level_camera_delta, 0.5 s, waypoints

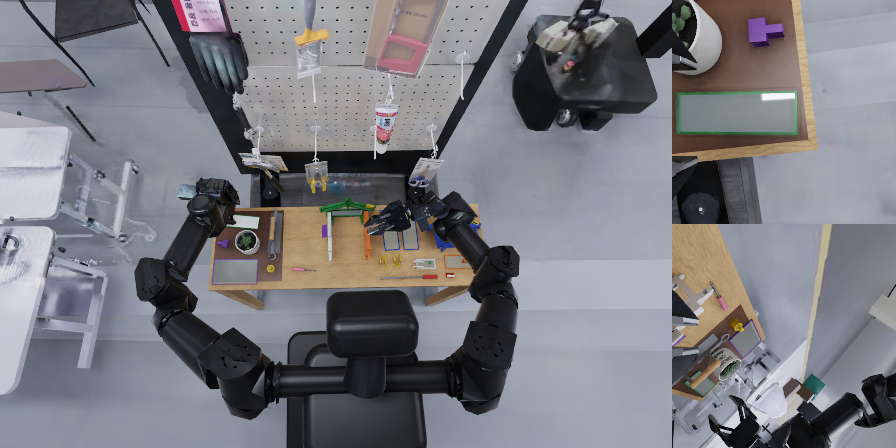R 108 1085 350, -91 27 -32, -42 -59 69, 17. L -356 1180 438, 2 100 0, 10 -1 100, 65. Camera 1354, 0 95 32, 100 0 0

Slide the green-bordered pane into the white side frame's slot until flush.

R500497481476519528499 L492563502500500501501
